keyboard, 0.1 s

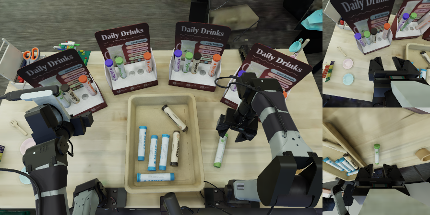R 246 731 216, -6 98 -18, 94 0 -33, 43. L -317 659 281, -10 71 70, 99 0 14, 49. Camera 844, -1 90 43, 100 2 0

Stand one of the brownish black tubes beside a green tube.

R> f2 w1
